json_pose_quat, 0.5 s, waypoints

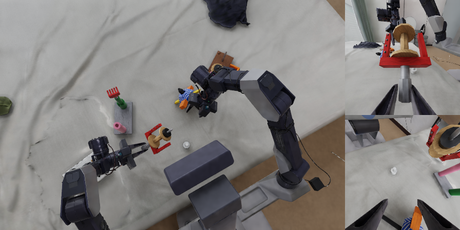R 362 -158 141, -10 47 -88, 70 66 27, 56. L 340 97 118, -8 -90 -43, -100 7 5, 21. Camera 222 29 1070, 19 -11 -98, -50 -87 0
{"right": {"position": [0.362, -0.158, 0.141], "rotation": [0.140, -0.355, -0.901, -0.207], "gripper": 0.056}, "left": {"position": [0.340, 0.097, 0.118], "rotation": [0.403, 0.586, -0.611, 0.349], "gripper": 0.021}}

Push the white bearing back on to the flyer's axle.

{"right": {"position": [0.323, -0.125, 0.091], "rotation": [0.181, -0.368, -0.902, -0.139]}, "left": {"rotation": [0.402, 0.587, -0.610, 0.348], "gripper": 0.000}}
